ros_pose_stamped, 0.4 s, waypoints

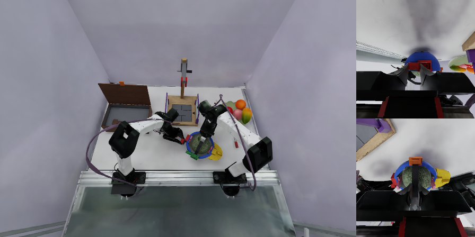R 225 -153 155, 14 -4 -99, -46 -89 -3, 18. L 213 -10 84, -20 -42 -88, 89 -46 2, 34. Camera -132 25 973, 50 -2 -87, -1 -100 2
right_pose: {position: {x: 0.2247, y: -0.1531, z: 0.1547}, orientation: {x: 0.969, y: -0.238, z: 0.070, w: 0.002}}
right_gripper: {position: 0.0177}
left_pose: {position: {x: 0.2132, y: -0.0105, z: 0.0840}, orientation: {x: 0.831, y: 0.502, z: -0.202, w: 0.131}}
left_gripper: {position: 0.0335}

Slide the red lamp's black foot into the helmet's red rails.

right_pose: {position: {x: 0.2245, y: -0.1533, z: 0.1547}, orientation: {x: 0.969, y: -0.238, z: 0.070, w: 0.003}}
right_gripper: {position: 0.0000}
left_pose: {position: {x: 0.2148, y: -0.0100, z: 0.0813}, orientation: {x: 0.831, y: 0.501, z: -0.206, w: 0.125}}
left_gripper: {position: 0.0000}
